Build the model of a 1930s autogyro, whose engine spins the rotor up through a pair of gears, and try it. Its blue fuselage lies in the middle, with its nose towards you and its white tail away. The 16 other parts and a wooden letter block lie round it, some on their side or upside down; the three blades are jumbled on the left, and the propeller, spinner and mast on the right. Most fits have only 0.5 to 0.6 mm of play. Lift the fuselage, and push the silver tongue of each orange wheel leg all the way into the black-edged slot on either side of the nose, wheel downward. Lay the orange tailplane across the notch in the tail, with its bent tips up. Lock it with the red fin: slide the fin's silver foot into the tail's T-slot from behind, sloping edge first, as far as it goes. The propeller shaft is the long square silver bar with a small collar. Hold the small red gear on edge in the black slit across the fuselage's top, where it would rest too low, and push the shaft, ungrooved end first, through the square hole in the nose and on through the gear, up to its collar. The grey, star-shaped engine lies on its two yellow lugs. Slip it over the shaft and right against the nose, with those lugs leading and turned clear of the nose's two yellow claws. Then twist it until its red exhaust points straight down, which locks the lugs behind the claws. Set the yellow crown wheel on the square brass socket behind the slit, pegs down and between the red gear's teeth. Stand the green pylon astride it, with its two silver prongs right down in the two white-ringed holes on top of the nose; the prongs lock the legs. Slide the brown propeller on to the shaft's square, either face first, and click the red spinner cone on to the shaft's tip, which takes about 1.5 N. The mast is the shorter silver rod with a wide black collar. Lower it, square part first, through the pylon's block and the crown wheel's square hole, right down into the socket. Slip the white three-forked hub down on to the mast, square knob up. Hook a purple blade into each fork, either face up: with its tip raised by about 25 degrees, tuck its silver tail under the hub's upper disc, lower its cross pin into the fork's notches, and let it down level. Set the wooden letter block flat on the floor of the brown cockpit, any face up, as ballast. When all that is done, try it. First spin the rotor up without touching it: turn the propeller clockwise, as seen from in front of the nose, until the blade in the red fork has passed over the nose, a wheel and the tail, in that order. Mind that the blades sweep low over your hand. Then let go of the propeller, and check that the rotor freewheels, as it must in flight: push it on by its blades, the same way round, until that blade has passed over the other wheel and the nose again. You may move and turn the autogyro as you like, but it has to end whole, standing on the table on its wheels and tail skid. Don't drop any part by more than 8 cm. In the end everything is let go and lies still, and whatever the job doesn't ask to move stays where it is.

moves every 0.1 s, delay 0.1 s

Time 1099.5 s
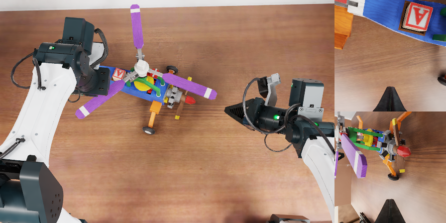C569 R538685322422550538554584501000 L455689334502597523600501490000

L525489470503510500500
L523490477503509500500
L519491482503508500500
L516491486504507500500
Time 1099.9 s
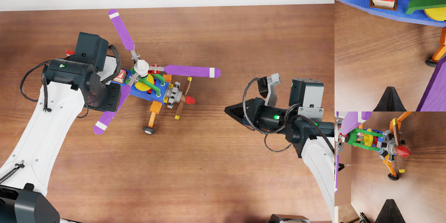C569 R538685322422550538554584501000 L462688327504597523598501481000

L516491487503507500500
L517490489504507500500
L517489489503507500500
L514481490503506500500
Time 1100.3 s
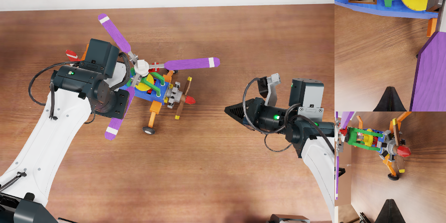C569 R538685322422550538554584501000 L468688323505597523597501475000

L511472491503505500500
L507459495504503500500
L506447503507502499500
L505457505508501499500
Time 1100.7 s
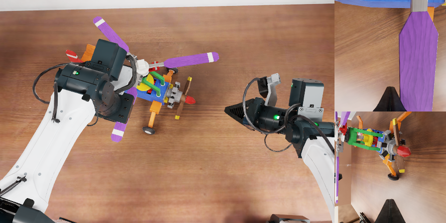C569 R538685322422550538554584501000 L469683320505598519596501472000

L504472504507501499500
L503484500504501500500
L502485500504501500500
L502485501504501500500
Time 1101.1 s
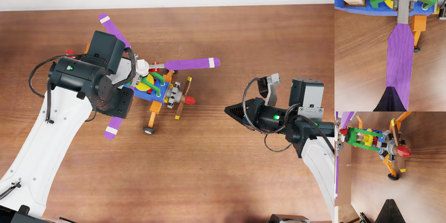C569 R538685322422550538554584501000 L470678321506597522596501471000

L502485501504501499500
L502488501504501499500
L501491500503500500500
L501493499
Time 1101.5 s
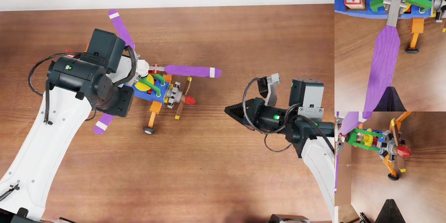C569 R538685322422550538554584501000 L471676321507597524596500470000

L499496500
L498499500
hold
hold
